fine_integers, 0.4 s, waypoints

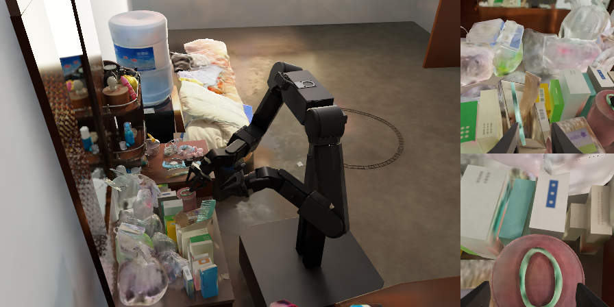R 584 -53 43, 71 7 -70, 9 -100 -1, 59. L 481 148 158, 93 -17 -31, -16 -98 6, 23. Base. Camera 793 1466 1254, -21 -80 -56, -97 25 0
58351,-5271,4289,-28547,-1291,-11978,5900,48084,14833,15850,24297,-1498,17512,2271,0,0,0

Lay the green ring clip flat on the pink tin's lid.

55910,-5406,8032,-28422,-1349,-12048,6008,48106,14856,15875,24300,-1486,17536,2276,0,0,0
